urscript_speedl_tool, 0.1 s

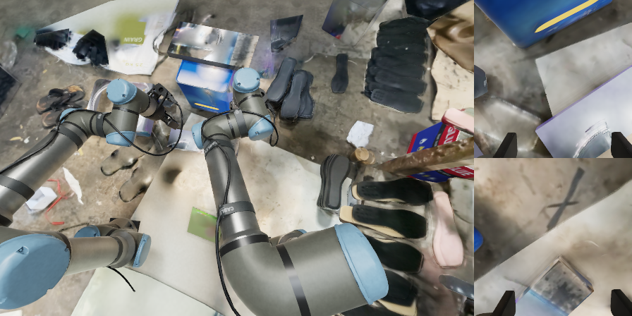R -23 808 329, -5 100 -3, 54 0 -84, 87. L -332 818 372, 14 98 15, 73 0 -68, 87. Camera 980, -5 97 23, 100 5 0

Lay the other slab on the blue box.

speedl(in_tool([-0.024, 0.005, 0.047, 0.00, 0.00, 0.00]), a=5) # right
rq_move(0) # right
speedl(in_tool([-0.048, 0.006, 0.029, -0.03, -0.05, 0.14]), a=5) # left
rq_move(1) # left
